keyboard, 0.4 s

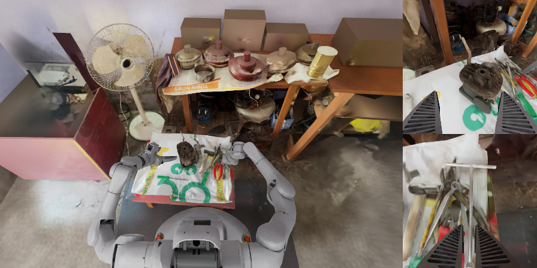R 136 1242 729, -13 94 31, 98 18 -12, 23. L -244 1064 704, 42 64 64, 83 0 -55, 119. Camera 1290, -2 78 63, 100 3 0

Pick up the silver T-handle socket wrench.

R> a1 f13 w5 x1
